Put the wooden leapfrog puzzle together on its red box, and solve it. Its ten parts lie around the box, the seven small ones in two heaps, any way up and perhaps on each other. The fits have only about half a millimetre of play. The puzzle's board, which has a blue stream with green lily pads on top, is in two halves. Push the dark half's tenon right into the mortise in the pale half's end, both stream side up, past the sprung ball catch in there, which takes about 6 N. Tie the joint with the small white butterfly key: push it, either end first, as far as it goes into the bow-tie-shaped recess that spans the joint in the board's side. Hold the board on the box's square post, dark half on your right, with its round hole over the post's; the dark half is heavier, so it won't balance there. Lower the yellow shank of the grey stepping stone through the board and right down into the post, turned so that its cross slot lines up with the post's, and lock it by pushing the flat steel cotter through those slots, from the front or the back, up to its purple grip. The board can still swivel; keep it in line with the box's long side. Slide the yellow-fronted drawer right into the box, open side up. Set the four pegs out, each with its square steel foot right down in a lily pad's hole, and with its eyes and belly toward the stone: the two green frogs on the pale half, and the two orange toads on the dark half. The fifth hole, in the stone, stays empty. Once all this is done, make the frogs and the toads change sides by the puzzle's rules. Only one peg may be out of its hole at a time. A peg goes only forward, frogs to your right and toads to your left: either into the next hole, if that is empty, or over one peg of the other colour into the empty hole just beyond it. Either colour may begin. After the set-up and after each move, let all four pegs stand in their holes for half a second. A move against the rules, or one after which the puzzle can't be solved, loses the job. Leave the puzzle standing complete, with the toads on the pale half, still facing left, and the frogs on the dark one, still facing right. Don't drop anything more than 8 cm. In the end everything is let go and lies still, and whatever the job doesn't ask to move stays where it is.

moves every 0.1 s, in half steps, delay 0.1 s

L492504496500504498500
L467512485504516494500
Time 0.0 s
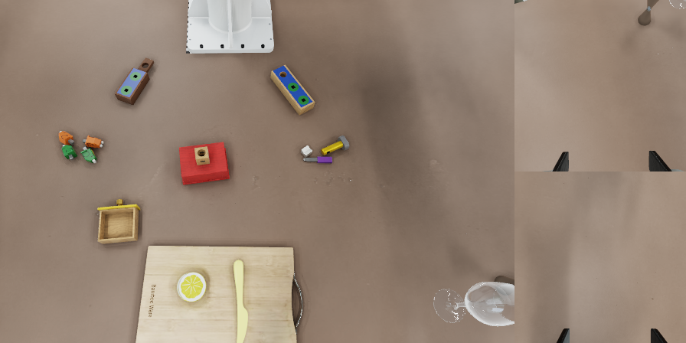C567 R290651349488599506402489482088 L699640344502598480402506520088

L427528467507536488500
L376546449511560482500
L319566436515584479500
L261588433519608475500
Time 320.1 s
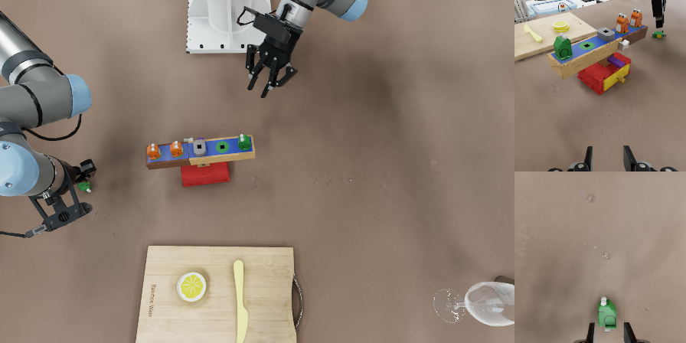C567 R403692319487594530413504450035 L506681378461573444417500556038

R498520506
R498520506
R498520506
R498516506
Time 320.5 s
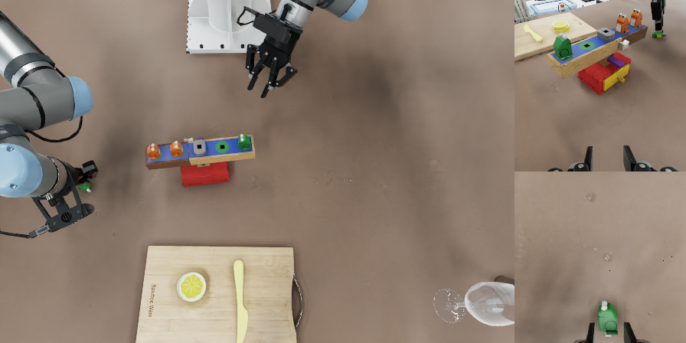C567 R403694320487594530413504450035 L506681378461573444417500556038

R498516508
R498514508
R498514508
R496514508
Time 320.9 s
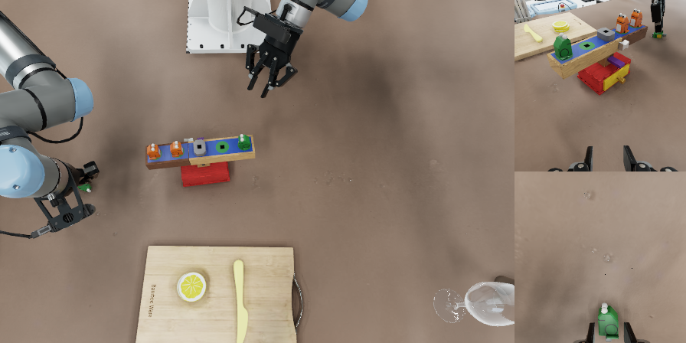C567 R403695320487594530413504450035 L506681378461573444417500556038

R496514506
R496512506
R498512506
R498512506
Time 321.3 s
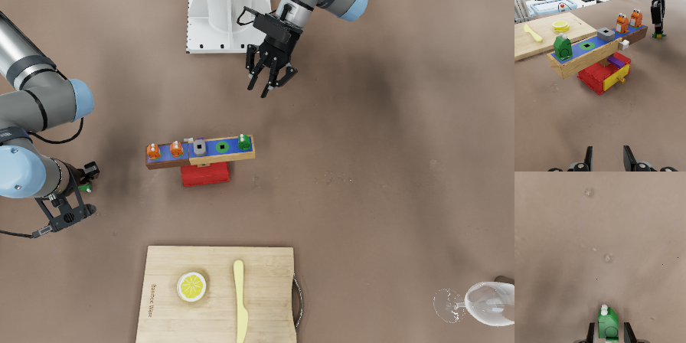C567 R403696320487594530413504450035 L506681378461573444417500556038

R498512506
R498512506
R498512506
R498512508
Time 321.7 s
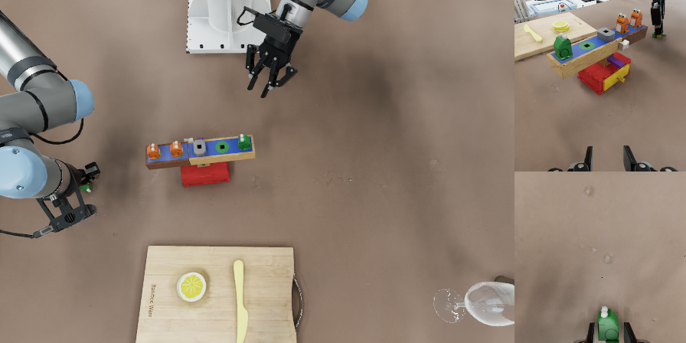C567 R403697320487594530413504450035 L506681378461573444417500556038

R498512508
R498512508
R498510506
R498508506
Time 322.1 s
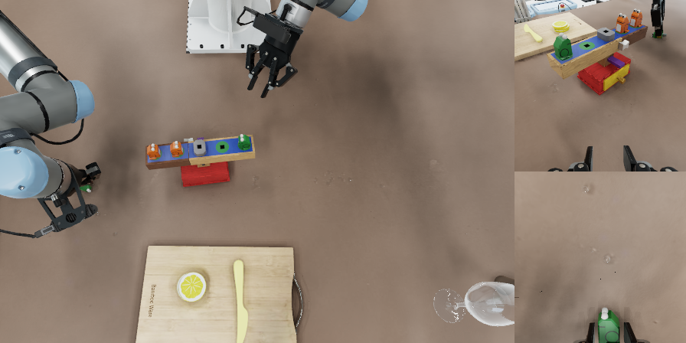C567 R403698321487594530413504450035 L506681378461573444417500556038

R498506504
R498504504
R498504504
R498504504
R498502504
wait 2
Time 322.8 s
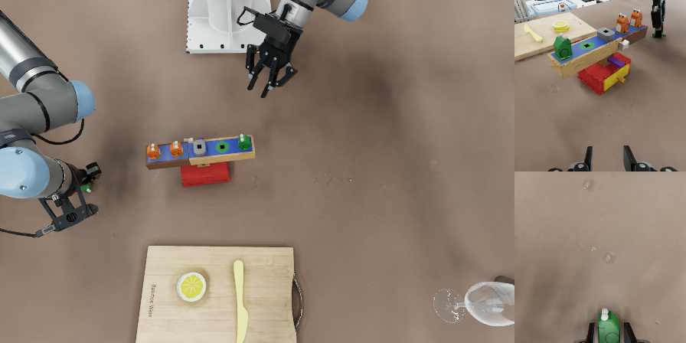C567 R403699321487594530413504450035 L506681378461573444417500556038

hold
hold
hold
R502498498498500500465
R500500498500500500465
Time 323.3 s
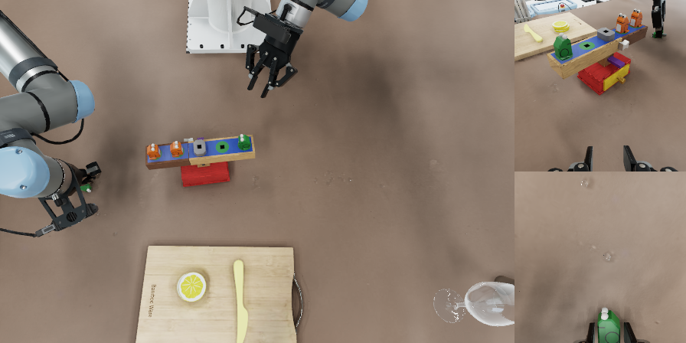C567 R403699322487594530413504450035 L506681378461573444417500556038

R500500498500500500465
hold
R500500500500498500475
R500500500500498500477
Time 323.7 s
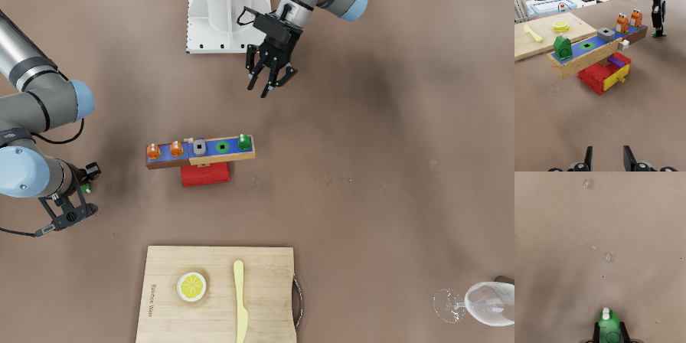C567 R403699322486594530413503450024 L506681378461573444417500556038

R500500500500500500477
R500500500500500500477
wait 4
R500470500
R500440500
R500412500
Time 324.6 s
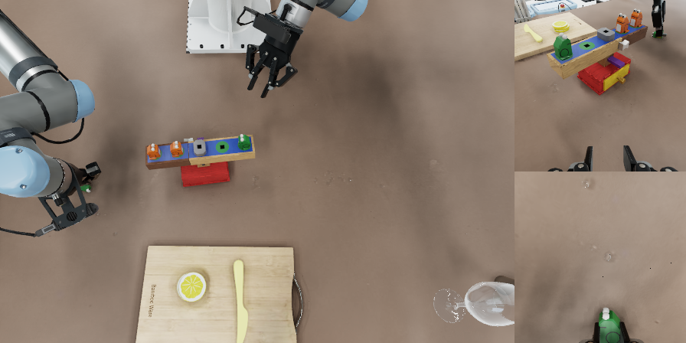C567 R403698322486594530413503450024 L506681378461573444417500556038

R498392498
R498414498
R498438500
R498464500
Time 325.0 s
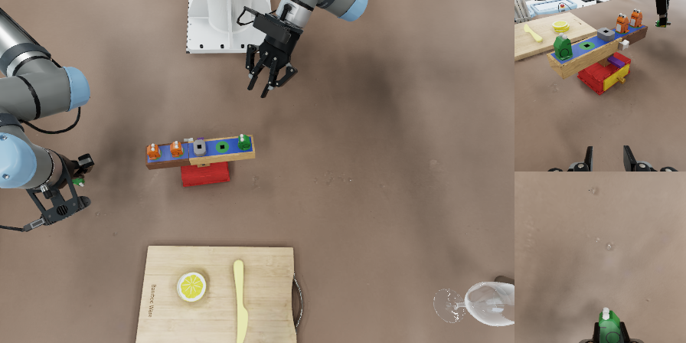C567 R403687322486594530413503450024 L506681378461573444417500556038

R498482500
R498490498
R498496498
hold
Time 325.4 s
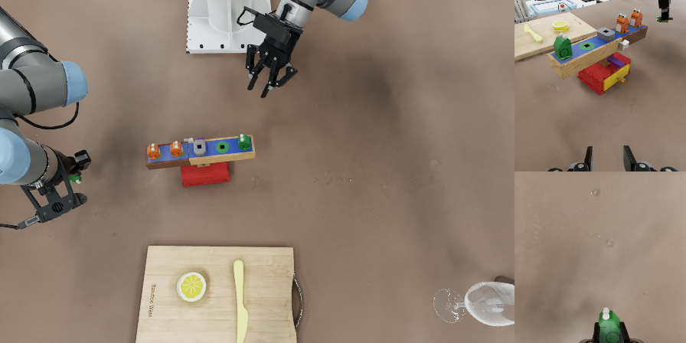C567 R403684322486594530413503450024 L506681378461573444417500556038

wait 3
R498502500500498500490
R498504500498490498490
R496510502498480496490
R492514502496466494490
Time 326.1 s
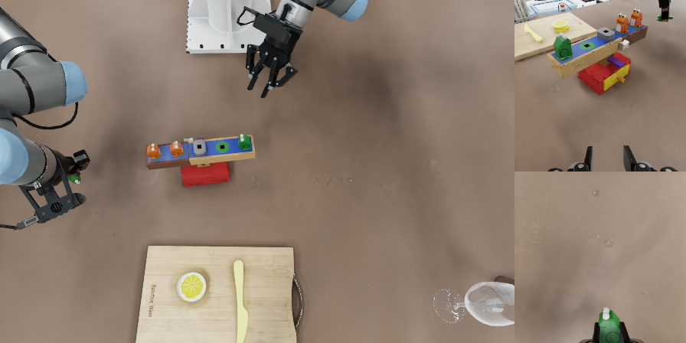C567 R402684321486594530414504449024 L506681378461573444417500556038

R492520504494452492490
R490526504494438490490
R490530504492426490490
R490532504492414490490
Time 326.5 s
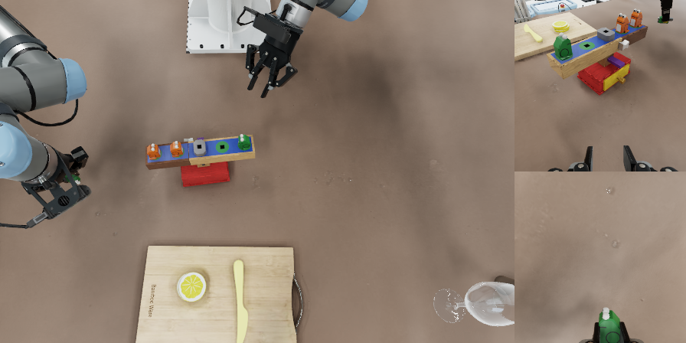C567 R401687321484596524427505432024 L506681378461573444417500556038

R490532502492404490490
R492532502492396490490
R492532500492390492490
R496530500492384492490
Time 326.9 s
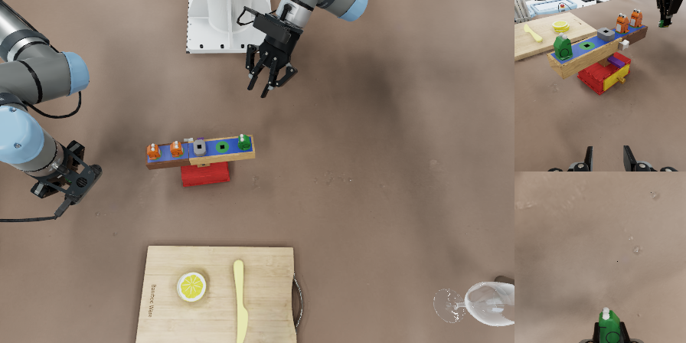C567 R400691321481597514460505408024 L506681378461573444417500556038

R498526500492380496490
R502522498490380498490
R504518498490380500490
R508514498490382502490
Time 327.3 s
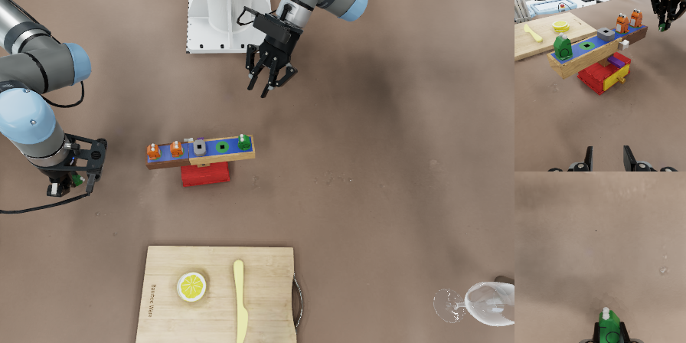C567 R399694321479598500509502400024 L506681378461573444417500556038

R510510498490386504490
R512506499490390506490
R514502499490396508490
R514500501490404510490
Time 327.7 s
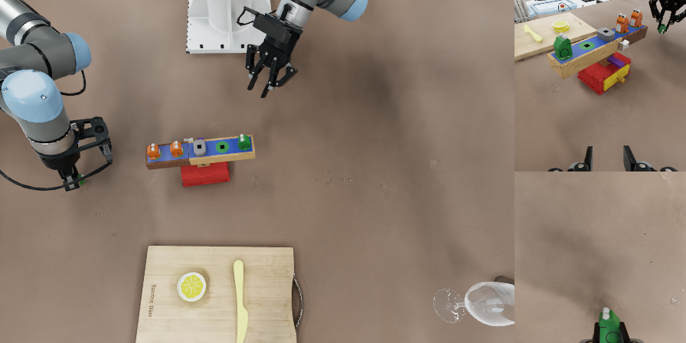C567 R400695321481597486554499416024 L506681378461573444417500556038

R516498501490414510490
R516496501490424510490
R514494503492436510490
R512494503492450508490
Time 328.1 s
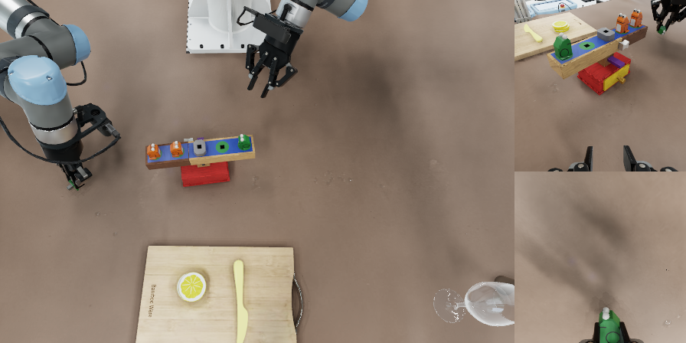C567 R401695320484596477578498437024 L506681378461573444417500556038

R510496502494464506490
R508498502496476504490
R506498502498486502490
R504500502498492502490
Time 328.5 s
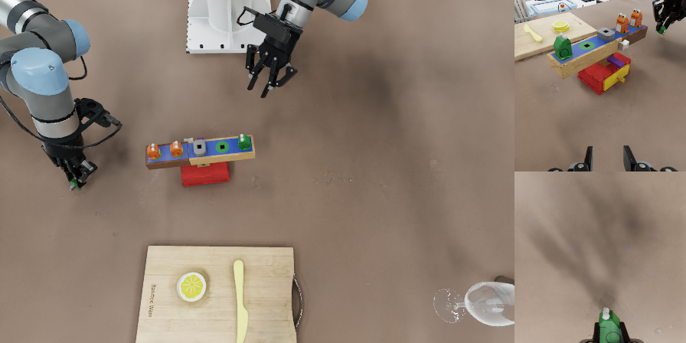C567 R402694320485595472587499451024 L506681378461573444417500556038

hold
hold
hold
hold
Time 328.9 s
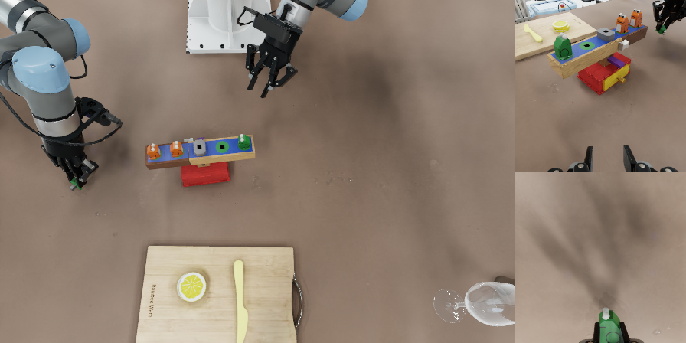C567 R402694321485594471588499453024 L506681378461573444417500556038

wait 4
R500504500
R500506500
R500510500
R500512500
R500514500
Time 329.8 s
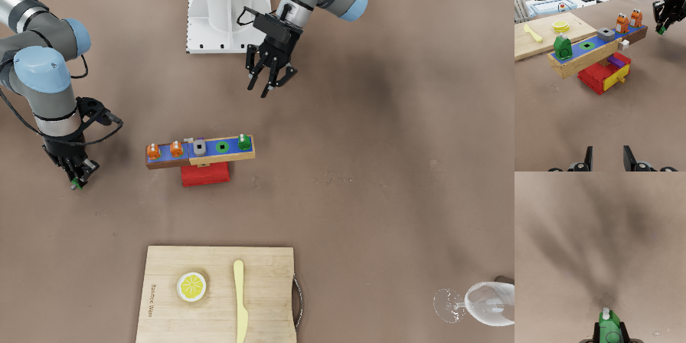C567 R402695321485594471588499453024 L506681378461573444417500556038

R500512498
R500510498
R500510498
R500510498
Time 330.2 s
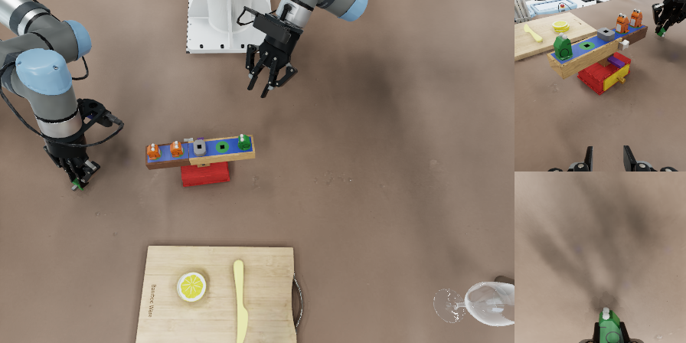C567 R402696321485594471588499453024 L506681378461573444417500556038

R500510500
R500510500
R500508500498500502490
R500508500
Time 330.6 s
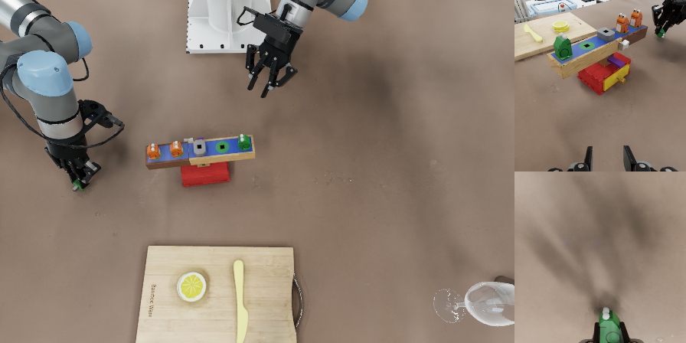C567 R402697321485594471588499453024 L506681378461573444417500556038

R500508498
R500510498
R500510498
R500510498
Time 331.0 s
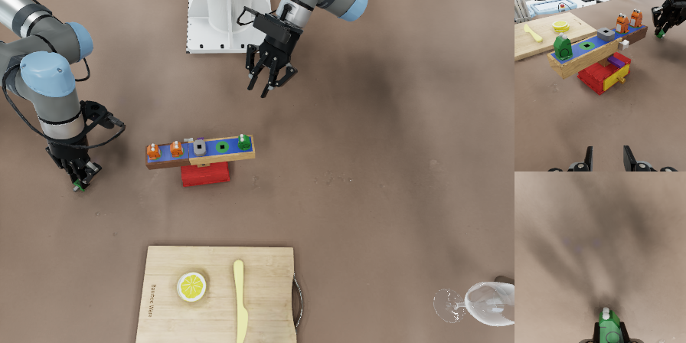C567 R402698321485594470588499453024 L506681378461573444417500556038

R500508500
R500506500
hold
hold
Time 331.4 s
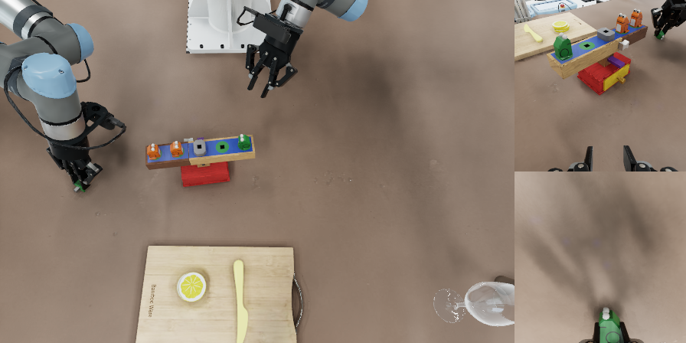C567 R402699321485594470588499453024 L506681378461573444417500556038

hold
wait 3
R500500500500500500518
R500500500500500500518
R500500500500500500518
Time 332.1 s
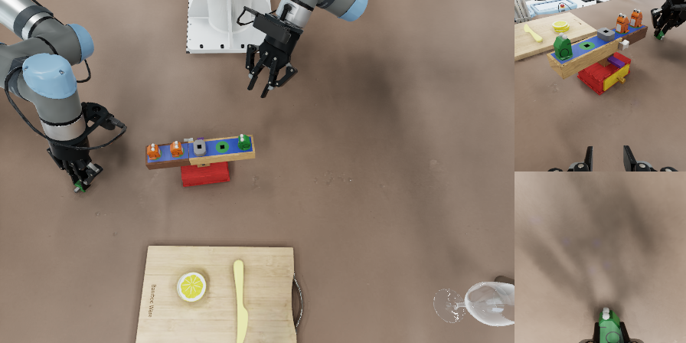C567 R402699321485594470588499453024 L506681378461573444417500556038

R500500500500500500518
R500500500500500500517
hold
hold
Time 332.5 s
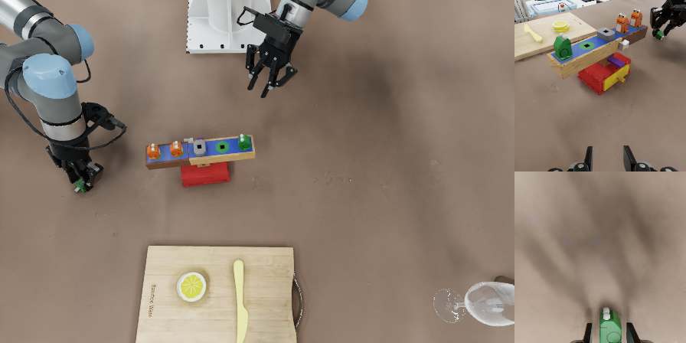C567 R402699321485594470588499453041 L506681378461573444417500556038

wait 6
R504474508
R507450516
R507442518
R505442516
R503446512
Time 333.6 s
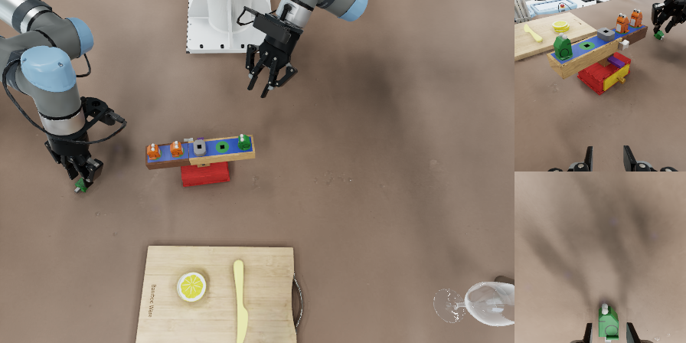C567 R404695322485594470589499453041 L506681378461573444417500556038

R502450508
R500426506
R498400502
R498414502
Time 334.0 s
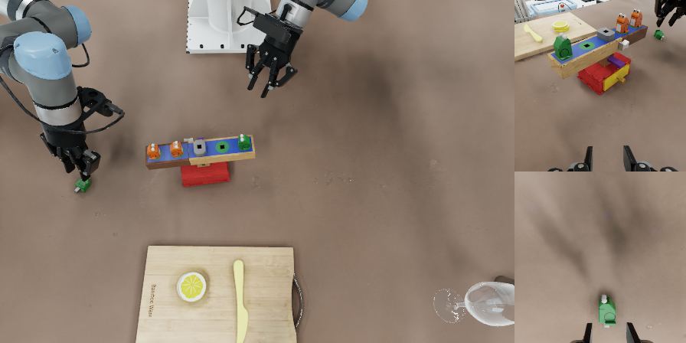C567 R404686323485594470589499453041 L506681378461573444417500556038

R496434500
R496462502
R496480500
R496490500
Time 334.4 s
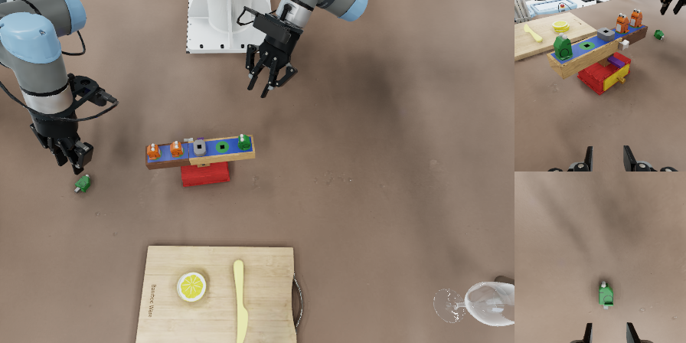C567 R404679323485594469589499453041 L506681378461573444417500556038

R498496500
hold
hold
hold
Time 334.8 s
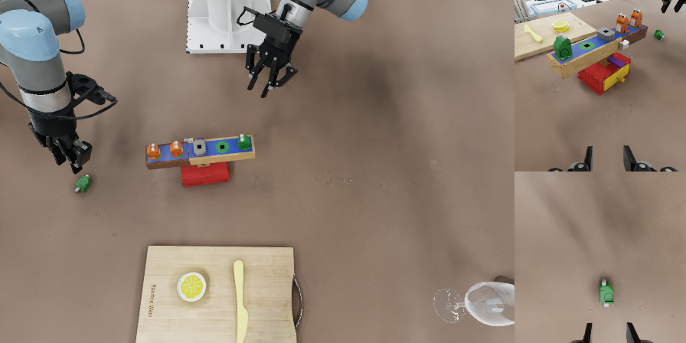C567 R404678323485594470589499453041 L506681378461573444417500556038

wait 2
R498502500500496502500
R498504500500490506500
R496506500500484510500
R496510500499478512500
R496512500501470516500
R494514500501464520500
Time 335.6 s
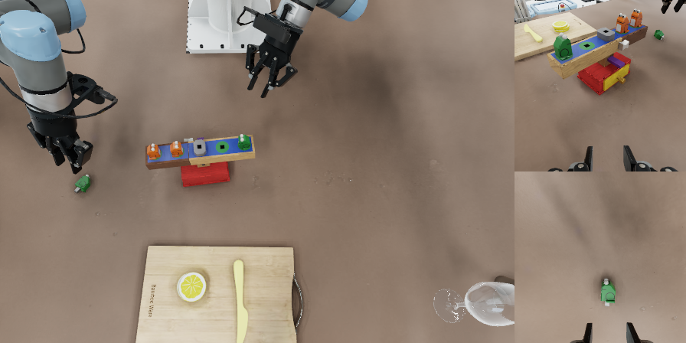C567 R403679323483593468592503460041 L506681378461573444417500556038

R494514500503458524500
R494516500503452528500
R492516500503446532500
R494518498505440534500
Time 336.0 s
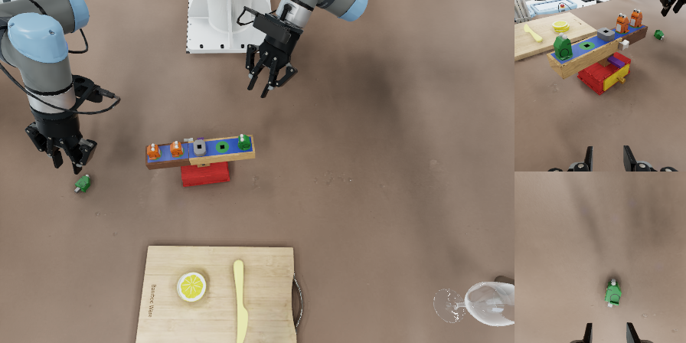C567 R403680323480592466596511475041 L506681378461573444417500556038

R494518498504436538500
R494518498506432540500
R494518500508428544500
R494518500508426546500
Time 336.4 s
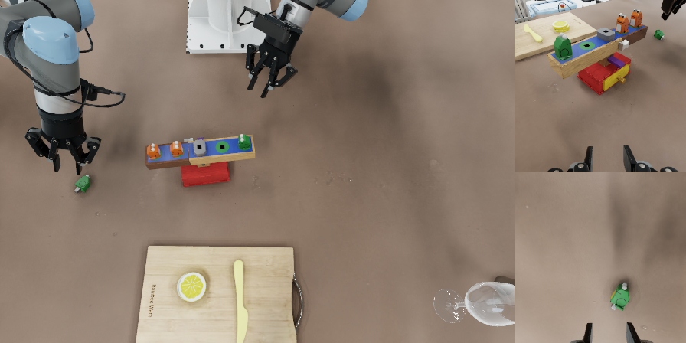C567 R401682323475589461596529504041 L506681378461573444417500556038

R494518500510424550500
R494516500512420553500
R494516500514420557500
R496516502513418559500
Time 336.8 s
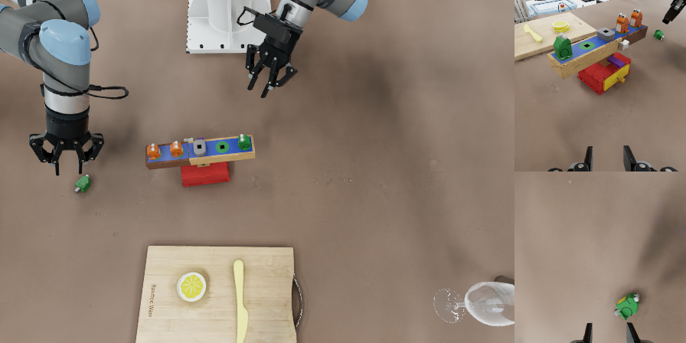C567 R401684322471585457584545531041 L506681378461573444417500556038

R498514502515416561500
R500514502515416563500
R502512502517416565500
R502510502517418567500
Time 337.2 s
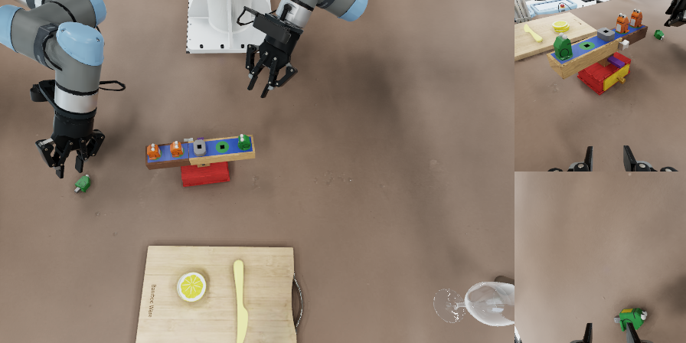C567 R400686323466580451554560559041 L506681378461573444417500556038

R502510504519420569500
R504508504519420569500
R506506504519422571500
R508506504519424571500
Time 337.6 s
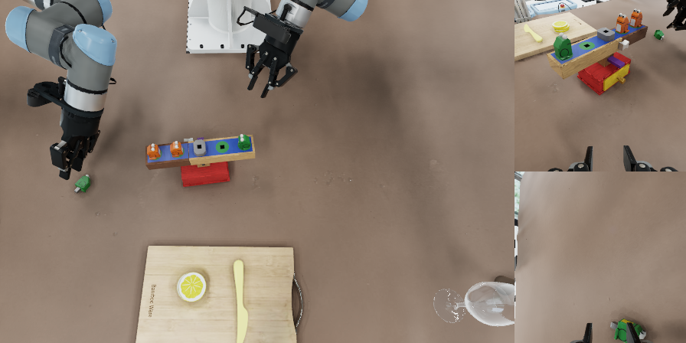C567 R400687323462574444513564576041 L506681378461573444417500556038

R510504506519426571500
R510504506519430569500
R512502507519434567500
R512502507519436567500
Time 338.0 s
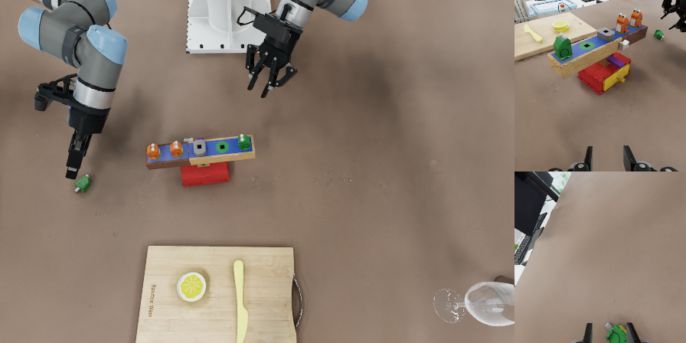C567 R401688323460566437466554577041 L506681378461573444417500556038

R514500507519440565500
R514500507517444563500
R514500507515448559500
R514500509516452555500
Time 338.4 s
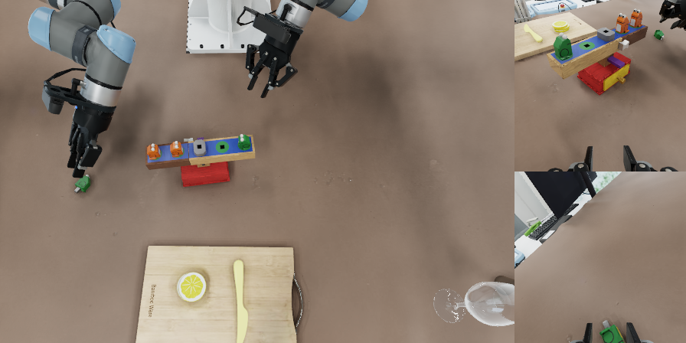C567 R402687324459561432439537570041 L506681378461573444417500556038

R514498509514456551500
R514498509512462547500
R512498507510466542500
R510500506508472538500
